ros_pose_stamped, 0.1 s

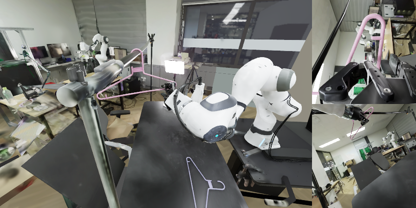R 722 187 567, 44 -90 1, 0 -1 -100, 37. Camera 722 781 817, 6 -87 -48, -100 -6 0
pose: {position: {x: 0.7216, y: 0.1865, z: 0.5668}, orientation: {x: -0.161, y: 0.685, z: -0.693, w: 0.158}}
gripper: {position: 0.0372}

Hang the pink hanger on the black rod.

pose: {position: {x: 0.7034, y: 0.2074, z: 0.5665}, orientation: {x: -0.164, y: 0.685, z: -0.693, w: 0.155}}
gripper: {position: 0.0421}
